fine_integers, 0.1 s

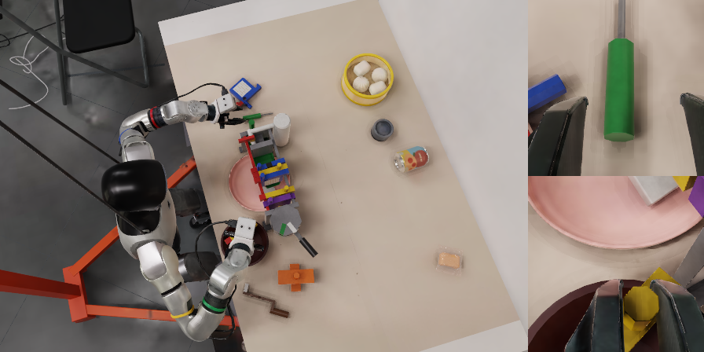R 245 -74 127, 32 69 -64, 90 -43 -1, 12. L 306 298 56, 84 -1 -54, -2 -100 -1, 37. Camera 224 -340 1413, 7 29 -95, 97 -24 0
24478,-7362,12684,-21179,-13226,-9745,1167,30579,29800,5649,27573,-354,15051,3744

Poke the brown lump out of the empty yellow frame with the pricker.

24479,-7367,12684,-21181,-13227,-9745,0,31870,30195,3830,27470,-531,14933,3764
